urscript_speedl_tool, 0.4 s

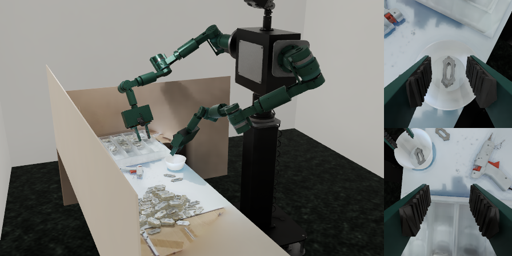R -255 767 1951, 31 89 -33, -86 11 -51, 45. L -88 825 1897, -45 84 29, 54 0 84, 41. Camera 916, 0 34 94, 100 0 0

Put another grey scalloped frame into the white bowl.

speedl(in_tool([0.000, 0.000, 0.000, 0.00, 0.00, 0.00]), a=5) # right
rq_move(109) # right
speedl(in_tool([-0.068, -0.204, -0.012, 0.32, -0.07, -0.53]), a=5) # left
rq_move(130) # left
